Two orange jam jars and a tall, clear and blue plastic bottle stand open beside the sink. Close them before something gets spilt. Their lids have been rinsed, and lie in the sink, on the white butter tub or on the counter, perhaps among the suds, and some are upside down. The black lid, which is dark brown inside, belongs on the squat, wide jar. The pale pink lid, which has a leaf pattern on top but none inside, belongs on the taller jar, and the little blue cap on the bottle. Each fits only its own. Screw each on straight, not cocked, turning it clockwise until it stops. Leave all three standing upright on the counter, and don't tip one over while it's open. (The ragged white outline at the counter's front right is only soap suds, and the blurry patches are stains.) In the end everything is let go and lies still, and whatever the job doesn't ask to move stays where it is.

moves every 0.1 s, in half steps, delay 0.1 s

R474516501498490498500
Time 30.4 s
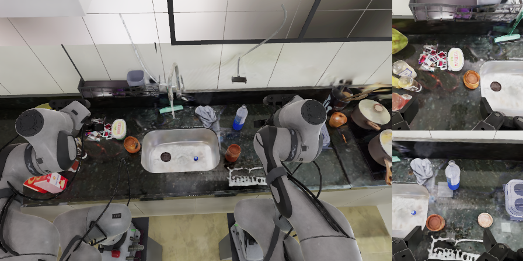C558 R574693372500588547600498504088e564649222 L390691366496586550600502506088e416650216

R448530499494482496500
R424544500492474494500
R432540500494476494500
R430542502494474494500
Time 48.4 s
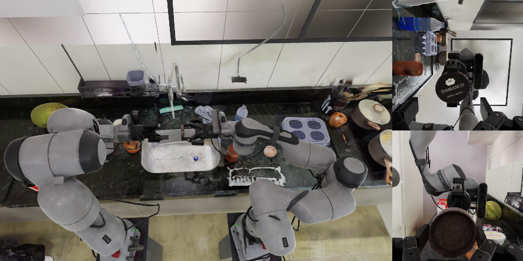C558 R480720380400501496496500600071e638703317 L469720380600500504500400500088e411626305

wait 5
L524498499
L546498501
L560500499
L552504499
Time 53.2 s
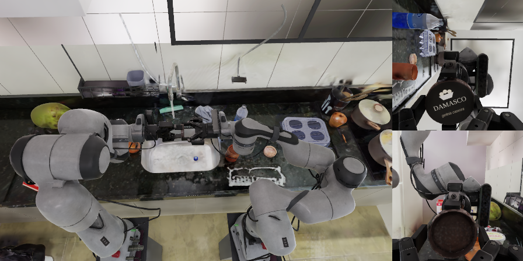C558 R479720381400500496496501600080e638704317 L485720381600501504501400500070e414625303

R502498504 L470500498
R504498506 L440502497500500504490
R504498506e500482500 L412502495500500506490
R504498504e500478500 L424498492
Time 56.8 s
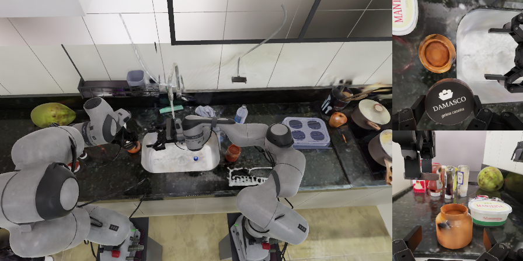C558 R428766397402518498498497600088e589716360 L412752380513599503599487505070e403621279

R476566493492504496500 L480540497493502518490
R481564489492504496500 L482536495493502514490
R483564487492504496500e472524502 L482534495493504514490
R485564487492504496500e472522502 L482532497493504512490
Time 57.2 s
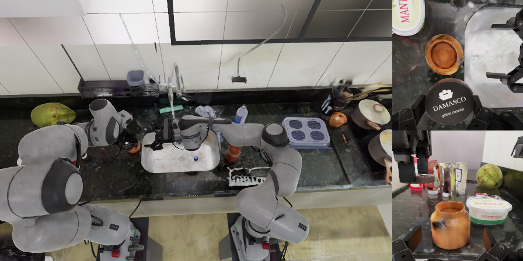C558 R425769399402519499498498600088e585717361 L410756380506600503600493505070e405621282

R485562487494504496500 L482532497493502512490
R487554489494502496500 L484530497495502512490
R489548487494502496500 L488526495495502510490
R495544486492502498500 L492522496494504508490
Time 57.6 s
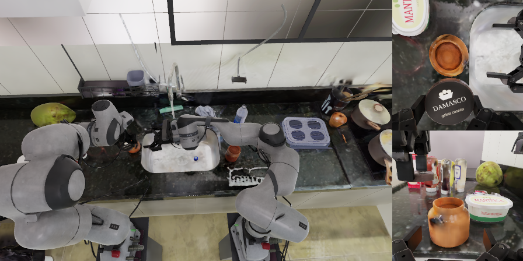C558 R423772399402520500499497600088e582717362 L409758381503600503600497505070e405621284

R497542482492502498500 L494520494494504506490
R499542482492502498500 L492518494494504506490
R499542480492502498500 L492518494494502504490
R499542480492502498500 L494516496496502504490
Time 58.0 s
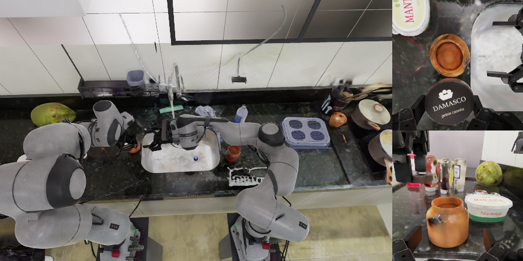C558 R422773400402520500499497600088e582718362 L408759380501600502600499505070e405621285

R499540482492502498500 L496510498
R501532486494502498500 L498504502
R500518494
R500506500 L500496506
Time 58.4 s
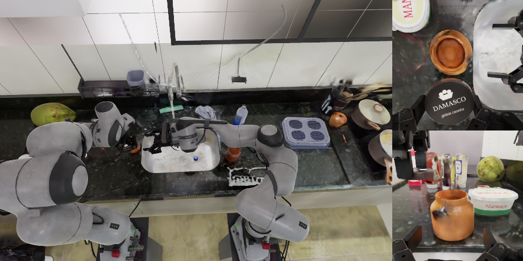C558 R422777397402521500500501600088e581720361 L408761379500600500600500504070e406621286

R500498504 L500496506
R502494504 L500498504
R500494502
R500494500
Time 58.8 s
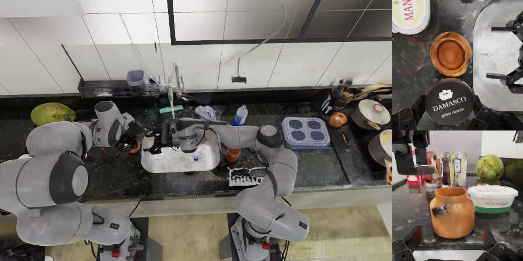C558 R422778397402521500500501600088e581721361 L408760380500600500600500504070e406621286

R500494500
R500494500
R500496500
hold
hold
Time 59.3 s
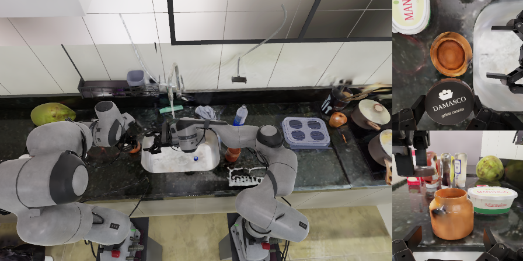C558 R422778397402521500500500600088e581721361 L408760380500600500600500504070e406621286

hold
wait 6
L498506528
L497512558
L497514558
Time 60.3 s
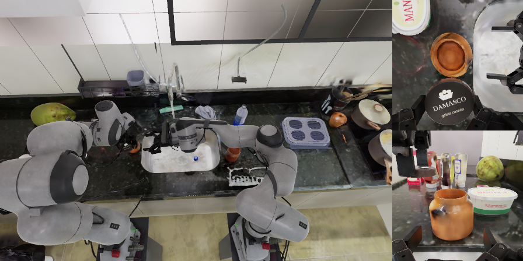C558 R422777397402521500500500600088e581721361 L407760381500600501600500504070e406622288

L498522572
L500526574
L502524568
L503532548
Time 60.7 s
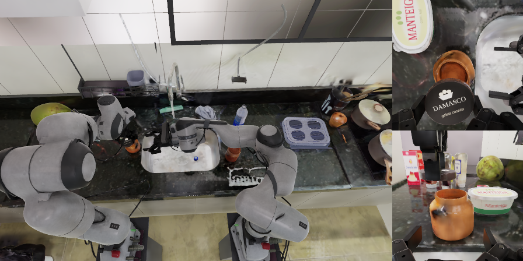C558 R422777397402521500500500600088e581721361 L406762391498600501600502505070e408623296

L506540528
L507534512
L510530505
L510524503
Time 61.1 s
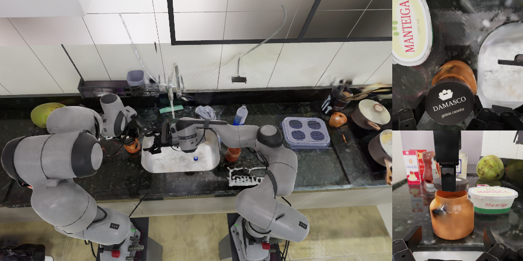C558 R422778397402521500500501600088e581720361 L406767395498600500600502505070e410625304

L510522503
L510522503
L508520500
L506522500
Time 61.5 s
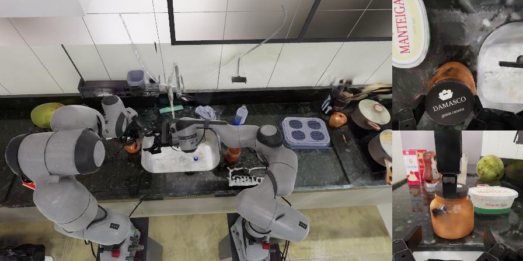C558 R422778397402521500500501600088e581720361 L406770395498600500600502505070e410626307

L506520500
L506518500
L506512500
L506512498
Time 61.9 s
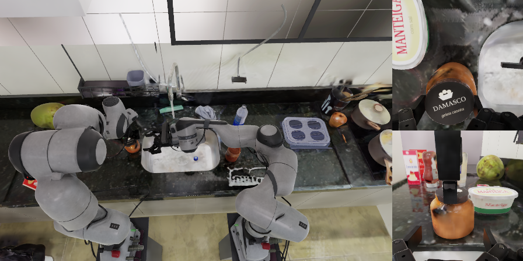C558 R422778397402521500500501600088e581720361 L406772395498600500600502505070e410627308

L506512498498486496490
L506512498498470496490
L506512498498456496490
L504512498498448498490
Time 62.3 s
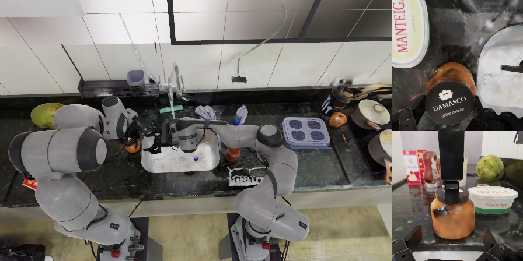C558 R422778397402521500500501600088e581720361 L406772396499600501599500515070e410627308

L504512496498446498490
L504512496498444500490
L504512496498444500490
L504512494498442500490
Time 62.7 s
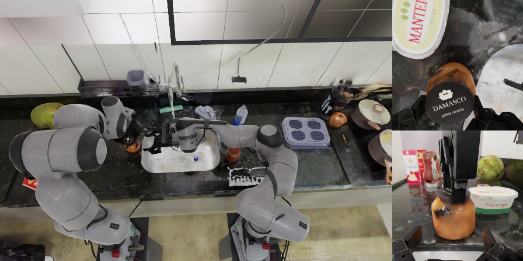C558 R422778397402521500500501600088e581720361 L406772396500600501593500537070e411627308

L504512494498442500490
L504512494498442500490
L506512494498442498490
L506512492498442498490
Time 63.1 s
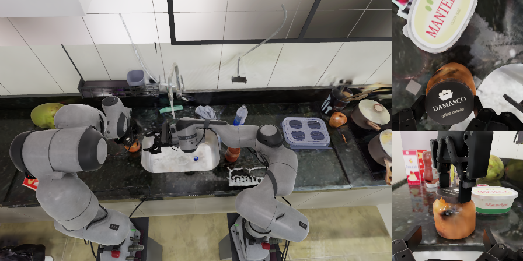C558 R422778397402521500500501600088e581720361 L406772396499600501579500561070e411627309

L506512492498442498490
L506512492498444500490
L506512492498444500490
L506512492498442500490
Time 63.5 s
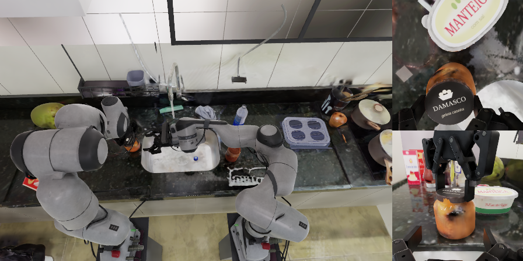C558 R422778397402521500500501600088e581720361 L406772397500600501559499581070e411627309

L506512492498442500490
L506512492498442498490
L506512492498458498490
L504512492498474500490
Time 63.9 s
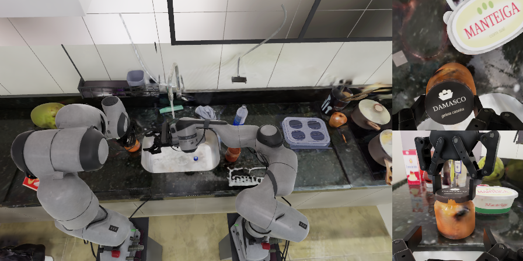C558 R422778397402521500500501600088e581720361 L407772397499600501535499594070e412627309

L504512492498486500490
L504512492496492500490
L504512492
L504512492
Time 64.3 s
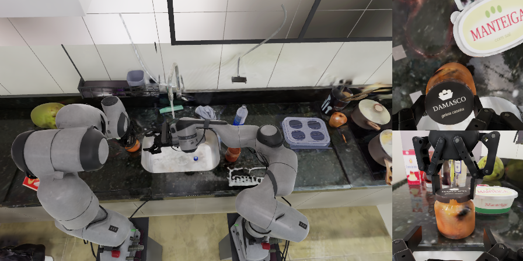C558 R422778397402521500500501600088e581720361 L407772397500600501528499596070e412627309

L504512492
L504512492
L504512492
L504512492
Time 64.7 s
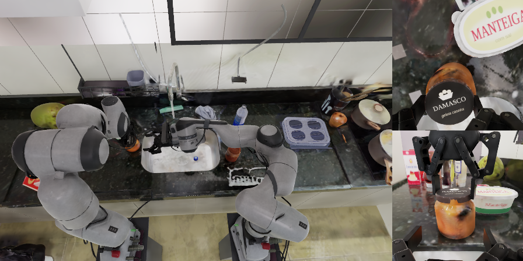C558 R422778397402521500500500600088e580720362 L407772397500600501527499596070e412627309

L504512492
L504512492
L504512492
R470504500 L504512492
R442510501 L504512492
R428514502 L504512492
R415516507 L504512492
R417516513 L504512492
R433512518 L504512492
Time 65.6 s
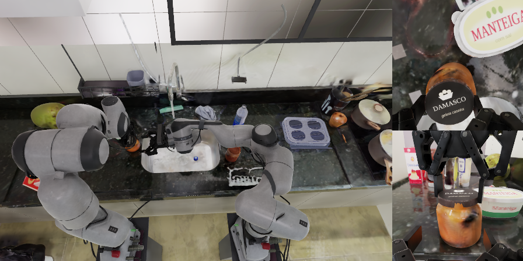C558 R415779395403522498498500600088e575721363 L407772397500600501527499596070e412627309

R443512519498504502500 L504512492
R453510519500504504500 L504512492
R457510518500504504500 L504512492
R461508516500504504500 L504512492
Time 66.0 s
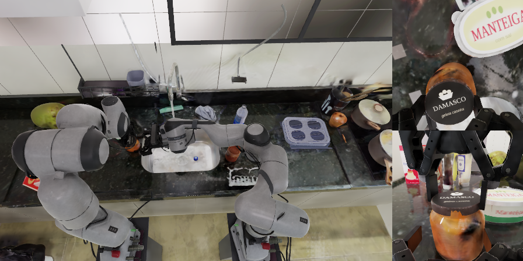C558 R408780396403523498498500600088e567720363 L407772397500600501527499596070e412627309

R463508512500504506500 L504512492
R465508512498504506500 L504512492
R465508510500504506500 L504512492
R465506510500504506500 L504512492
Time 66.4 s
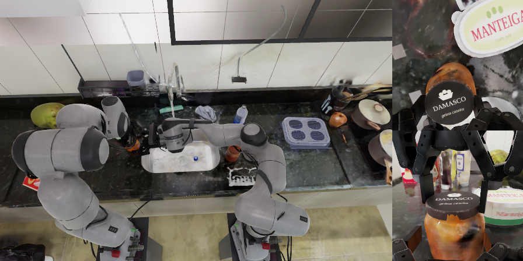C558 R405781396403524498498500600088e563720363 L407772397500600501527499596070e412627309

R467506508500502506500e464502498 L504512492
R473504509500502506500e470502498 L504512492
R478504507500502506500 L504512492
R482502507 L504512492
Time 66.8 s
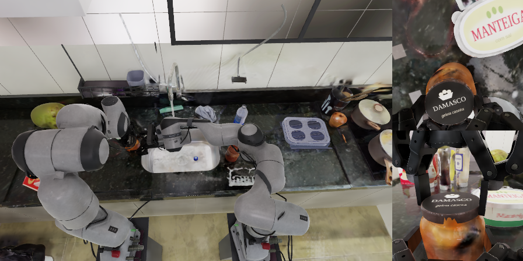C558 R403782396403523499499501600088e561720363 L407772397500600501527499596070e412627309

R484500507 L504512492
R486500507 L504512492
R486500505 L504512492
R488500505 L504512492
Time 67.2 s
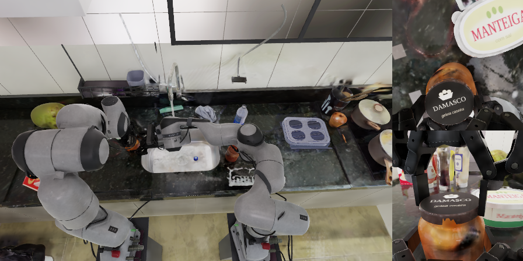C558 R402782397403522499499501600088e560720363 L407772397500600501527499596070e412627309

R490502503 L504512492
R494502502 L504512492
L504512492
L504512492
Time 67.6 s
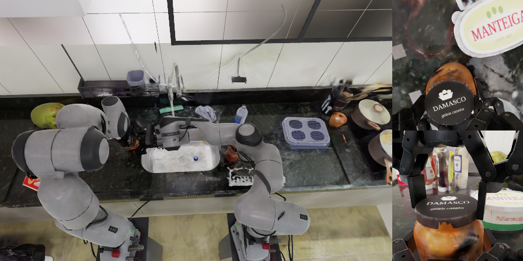C558 R401782397402522499499500600088e558720363 L407772397500600501527499596070e412627309

L504512492
L504512492
R502500498500500500460 L504512492
R502498500500500500460 L504512492
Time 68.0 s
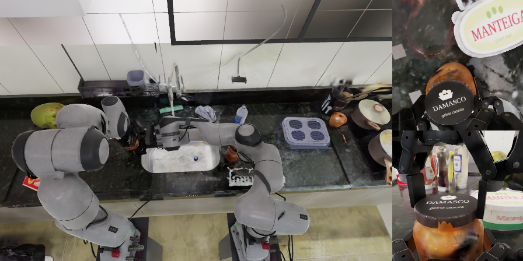C558 R401782397402521499499501600087e558721363 L407772397500600501527499596070e412627309

R504498500500500500460 L504512492
R504498500500500500460 L504512492
R504498500500500500460 L504512492
R504498500500500500460 L504512492
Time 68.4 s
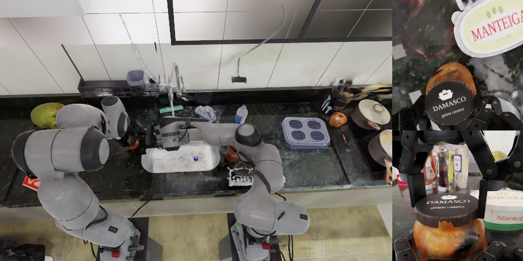C558 R400782397402521499499501600083e558721363 L407772397500600501527499596070e412627309

L504512492
L504512492
L504512492
L505512490
L503512490
L503512490
L501512490
L501512490
L501512490
L501512488
L501512488
L501512488
L501512488
L501512488
L501512488
L499512488
L499512488
L499506488
L499500490
L499500488496516500490
L499500488496532500490
L499500488498548500490
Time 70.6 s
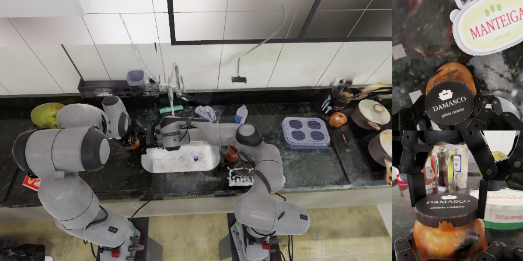C558 R401782397402521499500501600083e559721363 L407772397500600501531499595070e412627309

L499500488498554500490
L497500488498558500490
L497500488498560500490
L497500488498562500490
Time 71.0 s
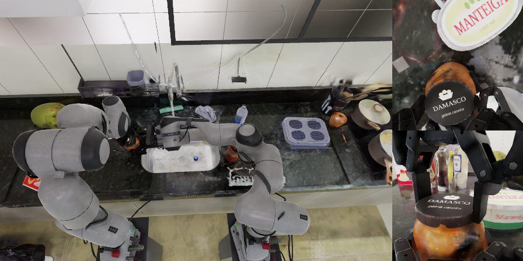C558 R401782397402521499500501600083e559721363 L407772397500600501551499586070e412627309

L497500488498562500490
L497498488498562500490
L500500500500500500490
L500500500500500500490
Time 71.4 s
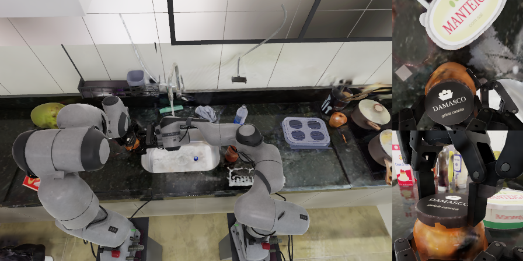C558 R401782397402521499500501600083e559721363 L407772397500600501562499578070e412627309

L500500500500494500490
hold
hold
L500500500500512500490
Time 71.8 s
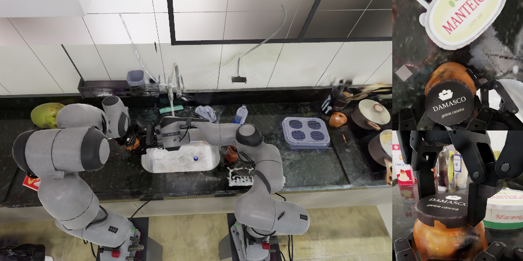C558 R401782397402521499500501600083e559721363 L407772397500600501562499579070e412627309

L500500500500524500490
L500500500500536500490
L500500500500542500490
L500500500500546500490
L498500500500546500490
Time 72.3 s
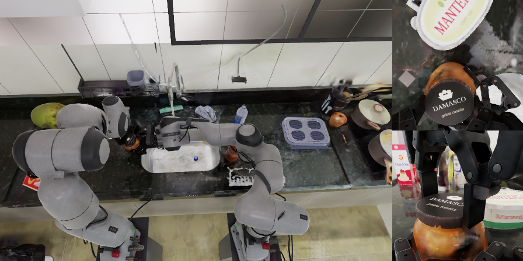C558 R401782397402522499500501600083e559721363 L407772397500600501572499570070e412627309

L498500500500548500490
L498500498500548500490
L498500498500548500490
L498500498500548500490
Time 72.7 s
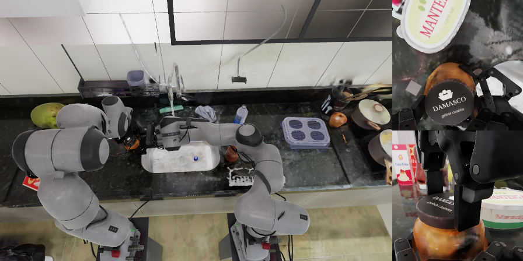C558 R401782397402522500500501600083e559721363 L407772397501600501586499551070e412627309

L498500498500548500490
L498500498500548500490
L498500498500548500490
L498500498500548500490
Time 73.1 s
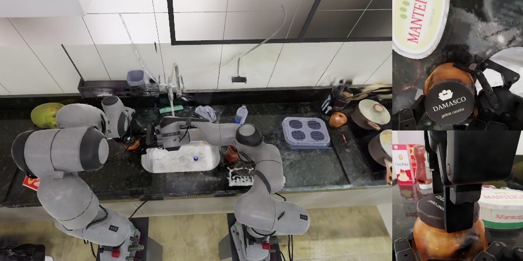C558 R401782397402522500500501600083e559721363 L407772397501600501594499535070e412627309

L498500500500548502490
L498500500500550502490
L496500500500550502490
L496500500500550502490
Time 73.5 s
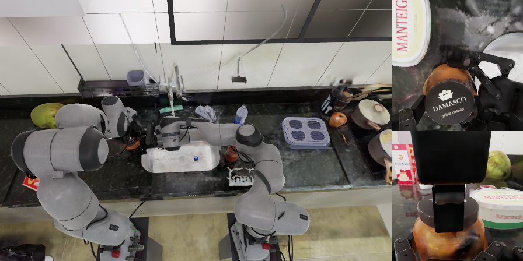C558 R401782397402522500500501600083e559721363 L407772397501600500599499512070e411627309

L496500500500550502490
L496500500500550502490
L496500500500550502490
L496500500500550502490
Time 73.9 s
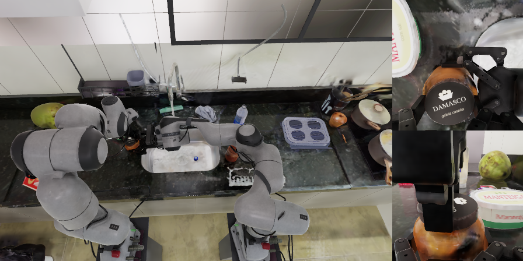C558 R401782397402522500500501600083e559721363 L407772397501600500600499494070e411627309

L498500500500538502490
L498500500500526502490
L498500500500518502490
L498500500500514502490
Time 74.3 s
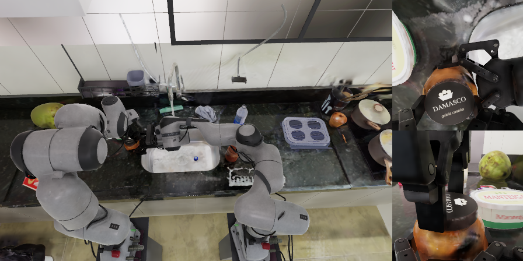C558 R401782397402522499500501600083e559721363 L407772397501600500598499479070e411627309

L498500500500510502490
L498500500500520502490
L498500500500530502490
L496500500500540500490
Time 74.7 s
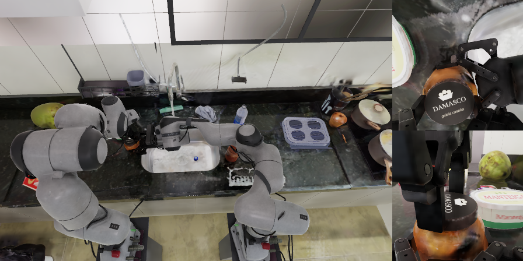C558 R401782397402522499500501600083e559721363 L407772397501600500597499476070e411627309

L496500500500544500490
L496500500500546500490
L498500500500546502490
L498500500500546502490
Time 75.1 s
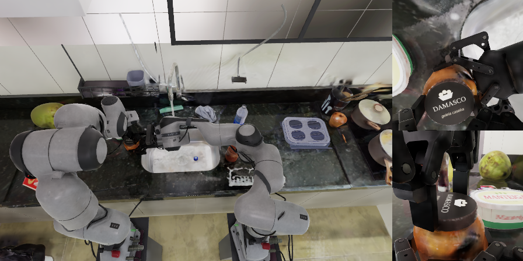C558 R401782397402522499500501600083e559721363 L407772397502600500592499460070e410627309

L498500500500546502490
L498500500500548502490
L498500500500550502490
L498500500500542502490
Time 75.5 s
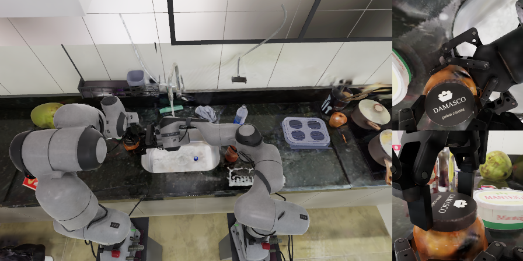C558 R401782397402522499499501600083e558721363 L407772397502600500584499446070e410627309

R502500504 L498500500500532502490
R504500506 L496500500500524502490
R504500506 L496500500500520502490
R504500506 L496500500500518502490
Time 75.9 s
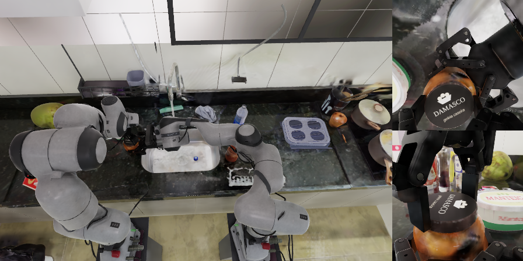C558 R400782396402521499499501600083e558721363 L407772397502600500580499440070e410627309

R504500506 L496500500500518502490
R504500506 L494500500500516502490
R504502506 L494500500500512502490
R504502506 L494500500500508502490
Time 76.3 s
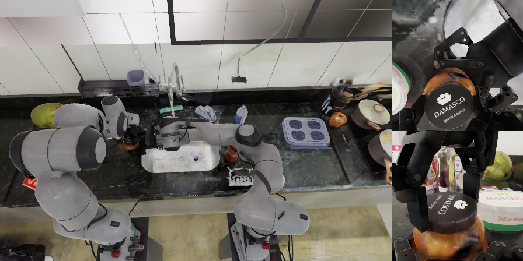C558 R400782397402521499499501600083e558721363 L407772397502600500576499436070e410627309

R504502506 L494500500
R504502506 L492500500
R504502504 L492500498
R504502504 L494500498
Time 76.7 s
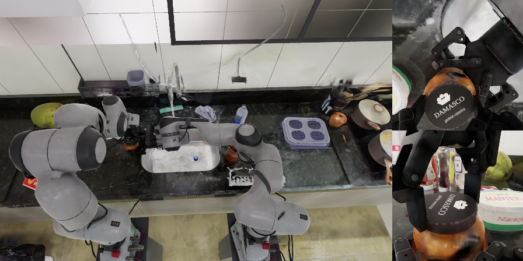C558 R400782397402521499499501600083e558721363 L408772397501600500574499433070e410627309

R504502504 L494500498
R504502504 L496500498500498500519
R504502504 L500500500500500500519
R504502504 L500500500500500500519
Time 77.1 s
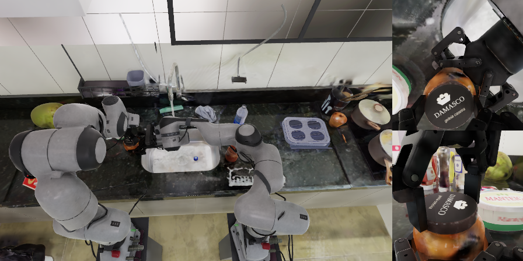C558 R400782397402521499499501600083e558721363 L407772397501600500573499432073e410627309

R504506504 L502496500502494500512
R502510498500502498514 L508488506504490498500
R500510492498500498505 L511482511504490498500
R498510492498500498505e492492502 L511450511504488498500
